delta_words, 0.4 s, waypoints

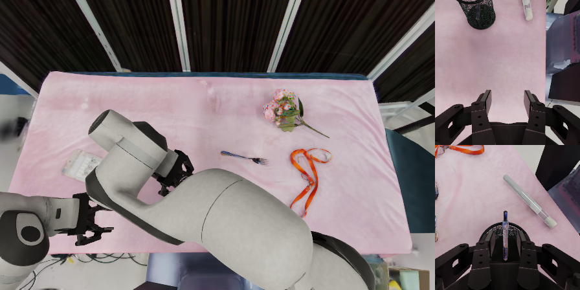R -89 731 145, 51 82 -26, -45 -1 -90, 32. L -321 728 48, 41 91 3, 8 0 -100, 46. Camera 867, 0 93 36, 100 1 0

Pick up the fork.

R right 51 up 53 away 44 tipaway 4 ccw 3 tipleft 10 open 1 L right 0 tipaway 0 close 1
